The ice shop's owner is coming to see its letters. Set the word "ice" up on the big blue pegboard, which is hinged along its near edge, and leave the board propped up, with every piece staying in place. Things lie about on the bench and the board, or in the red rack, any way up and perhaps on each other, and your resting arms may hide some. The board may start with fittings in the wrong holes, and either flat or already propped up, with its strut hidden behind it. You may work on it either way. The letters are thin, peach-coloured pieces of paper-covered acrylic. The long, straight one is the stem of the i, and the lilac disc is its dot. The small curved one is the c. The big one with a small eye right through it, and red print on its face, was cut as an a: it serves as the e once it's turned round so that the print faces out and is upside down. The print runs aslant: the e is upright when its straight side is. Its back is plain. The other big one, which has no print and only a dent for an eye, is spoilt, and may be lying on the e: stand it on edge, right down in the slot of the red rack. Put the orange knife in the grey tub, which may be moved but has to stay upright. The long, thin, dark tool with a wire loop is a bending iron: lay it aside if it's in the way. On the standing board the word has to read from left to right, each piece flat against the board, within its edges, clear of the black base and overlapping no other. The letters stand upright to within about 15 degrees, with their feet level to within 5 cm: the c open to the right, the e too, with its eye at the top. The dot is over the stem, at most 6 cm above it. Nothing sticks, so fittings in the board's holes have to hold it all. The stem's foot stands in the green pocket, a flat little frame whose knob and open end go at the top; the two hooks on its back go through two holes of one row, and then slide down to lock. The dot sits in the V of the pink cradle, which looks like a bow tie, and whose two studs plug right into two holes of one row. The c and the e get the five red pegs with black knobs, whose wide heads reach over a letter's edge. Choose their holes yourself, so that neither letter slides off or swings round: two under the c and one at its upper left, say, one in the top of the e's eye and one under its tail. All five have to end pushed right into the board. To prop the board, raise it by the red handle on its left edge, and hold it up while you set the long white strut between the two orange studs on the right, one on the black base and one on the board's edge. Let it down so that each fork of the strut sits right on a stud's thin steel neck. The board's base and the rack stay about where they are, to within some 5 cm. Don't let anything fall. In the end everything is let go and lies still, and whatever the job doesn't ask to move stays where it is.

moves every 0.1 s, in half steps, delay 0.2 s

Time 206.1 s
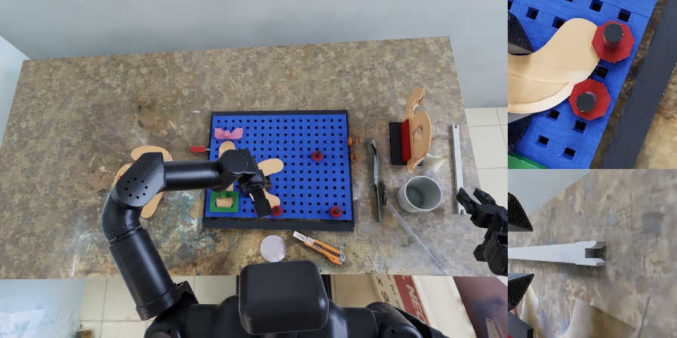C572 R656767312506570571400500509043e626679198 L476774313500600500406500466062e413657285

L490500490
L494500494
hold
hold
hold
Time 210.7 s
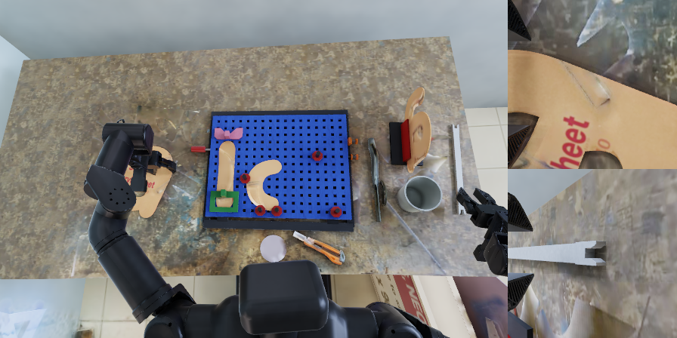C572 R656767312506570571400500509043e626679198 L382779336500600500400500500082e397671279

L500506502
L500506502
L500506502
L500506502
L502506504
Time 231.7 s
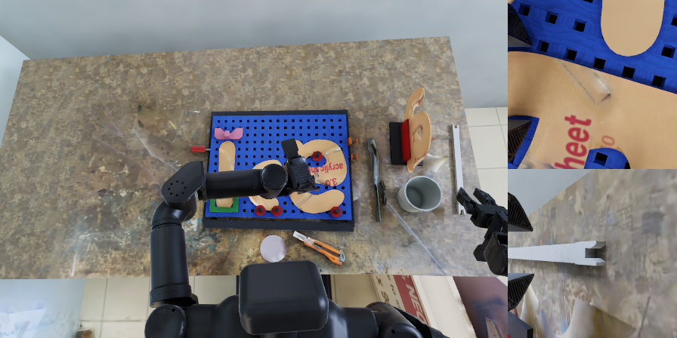C572 R656767312506570571400500509043e626679198 L512775315500600501596500527074e431691289

L502498502
L502496502
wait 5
L502476500
L502452498502502500500
L491448480516526495529
L480458457530550491529
L469476443532556490523
L469486445528550491509e431454489
L472492451524542491500e441456489
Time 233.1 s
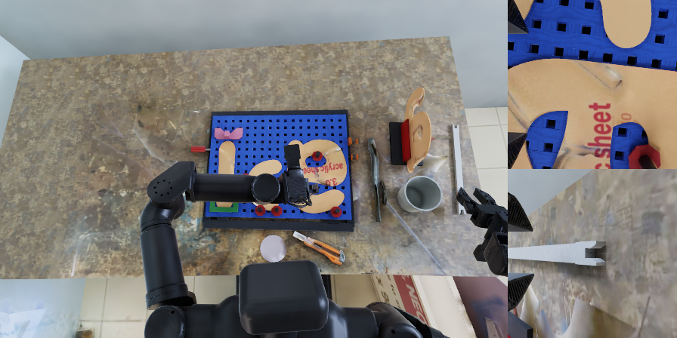C572 R656767312506570571400500509043e626679198 L510765306510598518599491494103e421685288

L472492459524540493500
L474494459520536493500
L476498459518532493500
L478498459518532493500
L478500455516534493500
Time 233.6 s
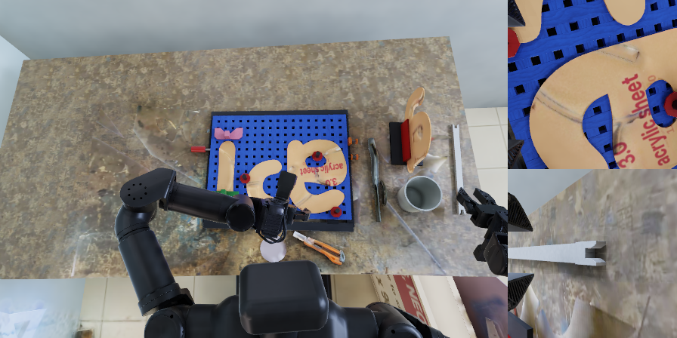C572 R656767312506570571400500509043e626679198 L506763297524592531592489462103e408680284

L476502453516534493500
L474504451518534493500
L471508441520540493500
L469510433520544493500
L462526422518546495500
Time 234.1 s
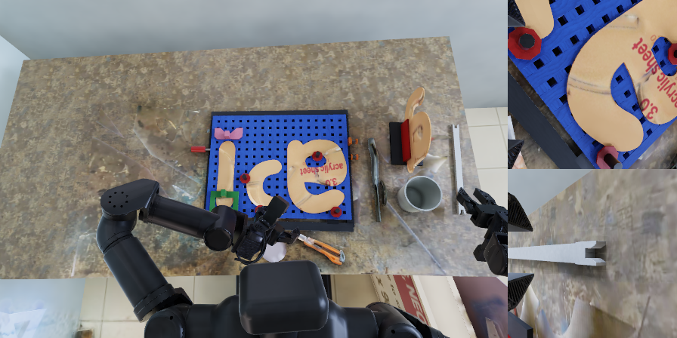C572 R656767312506570571400500509043e626679198 L501763284542584535573492432103e395679276

L460538414516548495500
L460554418508542498500
L463562428504534498500
L482560457500520498500
L497556478498508502500
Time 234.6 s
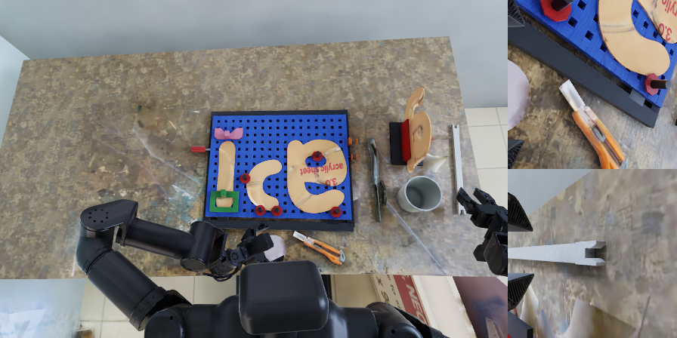C572 R656767312506570571400500509043e626679198 L494771266560576526538501408103e383682265

L508530494
L506512492
hold
hold
hold
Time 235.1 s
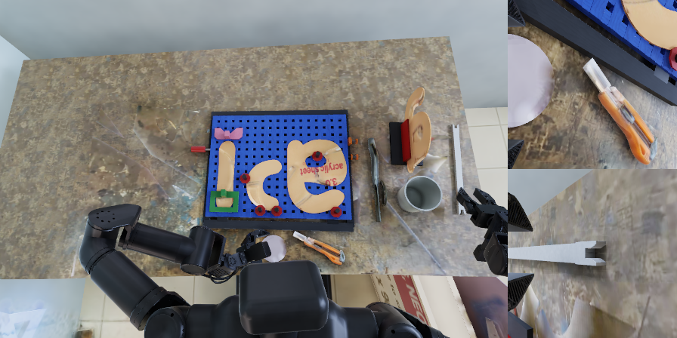C572 R656767312506570571400500509043e626679198 L494778263560577523535500406103e383685264

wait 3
L500500502
L502502504
L502504504
L504504500
L504504500
L504504500
L502504502
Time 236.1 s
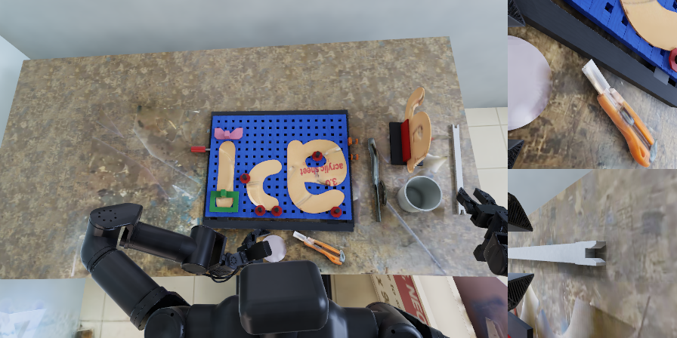C572 R656767312506570571400500509043e626679198 L495779264560577523535501406103e384686265

L502504502
L502504502
L502504500
L502504500
L504504500
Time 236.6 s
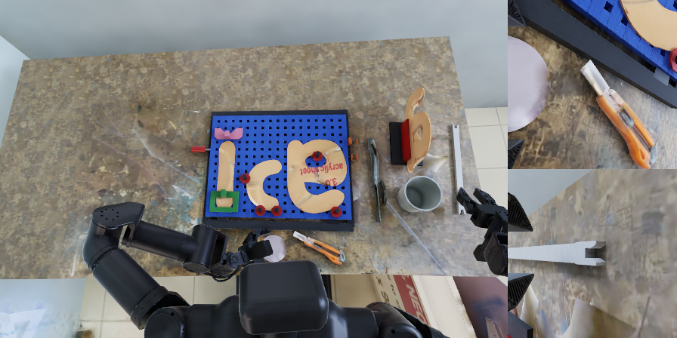C572 R656767312506570571400500509043e626679198 L495780264560577523535501406103e385686266

L504504500
hold
L502504500
L502504502
L502504500
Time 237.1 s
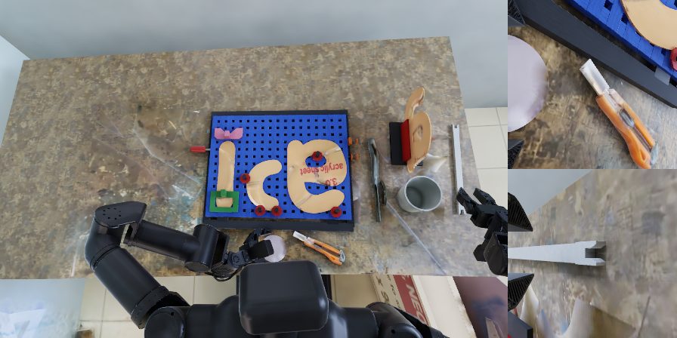C572 R656767312506570571400500509043e626679198 L496781265560577523535501406103e386687267

L502504500
L504504500
L504504500
L500500500
L500500500
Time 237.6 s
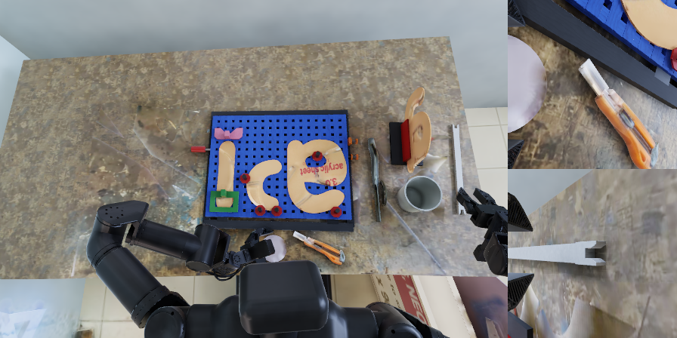C572 R656767312506570571400500509043e626679198 L497781265560576523535501406103e386688267

hold
hold
L494496498
L490490496
L492492496500500500490
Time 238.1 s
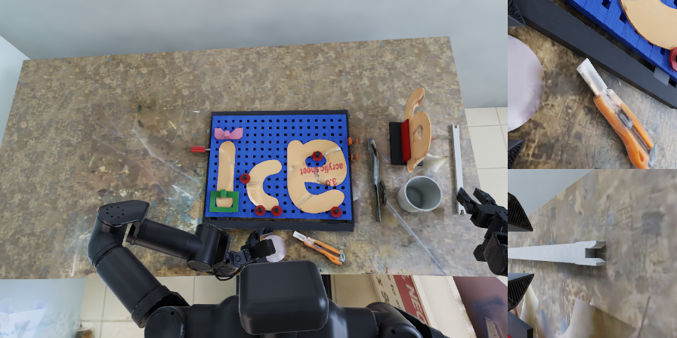C572 R656767312506570571400500509043e626679198 L497781265560577523535501406103e387688267

L496498498500500500490
L498500498500500500492
hold
hold
hold
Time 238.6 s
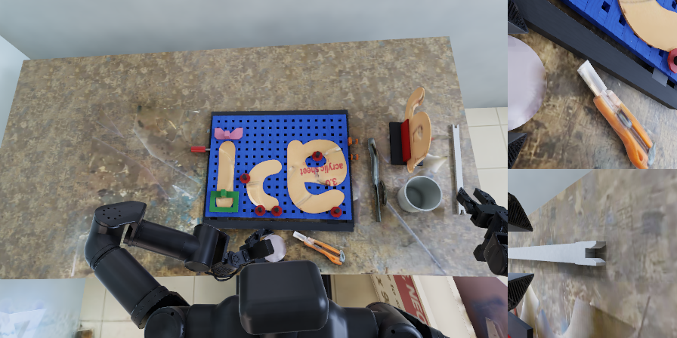C572 R656767312506570571400500509043e626679198 L496780265560576523535501406094e386687266

hold
L498500498500500500485
L498500498500500500485
L500500500500500500486
L500502500500500500486
L500502500500500500486
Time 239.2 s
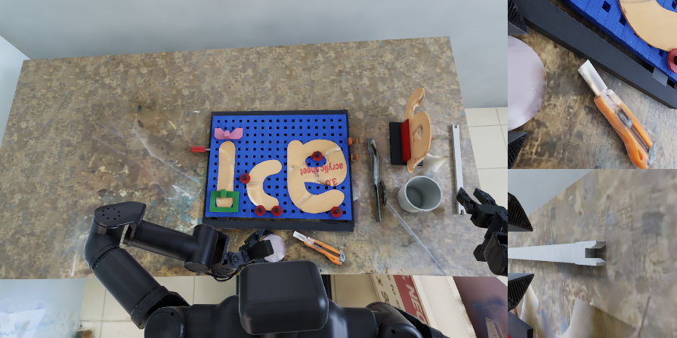C572 R656767312506570571400500509043e626679198 L496780265560576524535501406093e385685266

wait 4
L500476500
L500452500
L501438514
L501438528506500500490
L500448550510498502490
L499456566512498501490
L498464576512498501490
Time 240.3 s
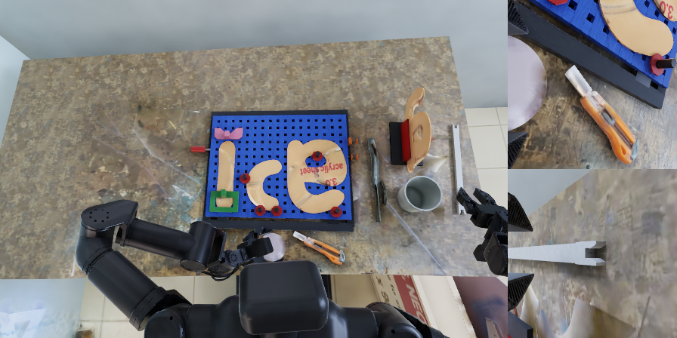C572 R656767312506570571400500509043e626679198 L496769268559577524536502407093e383679265

L494466578512498501490
L492470578512498501490
L492472576510496502490
L490474577508496502490
L488476577508498504490
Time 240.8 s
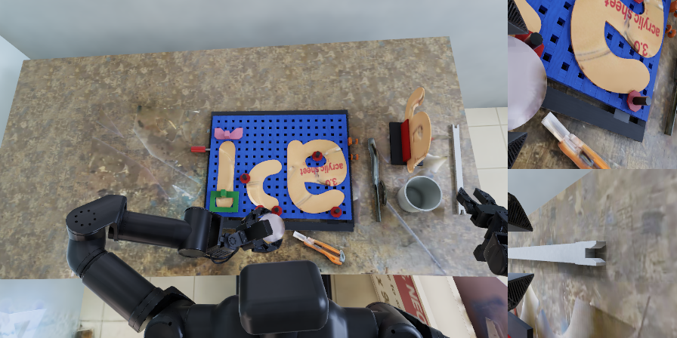C572 R656767312506570571400500509043e626679198 L494762285558575532537510408093e383672265

L486480579508496504490
L486482577508496504490e500492500
L484486577508496504490e502494502
L484488581506494504490
L480490585506494506490
